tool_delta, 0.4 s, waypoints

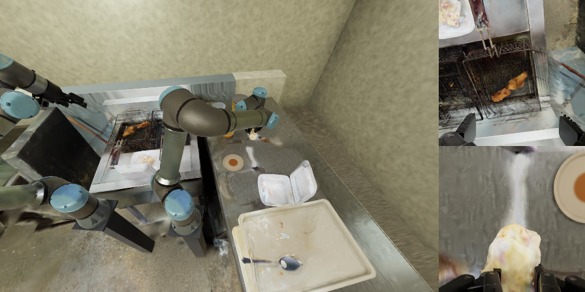R 219 757 789, 0 100 0, -98 0 -19, 33. L -703 464 685, 2 87 50, -100 0 4, 87. Camera 898, 0 74 67, 100 0 0

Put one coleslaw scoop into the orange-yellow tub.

R343602500500500478467
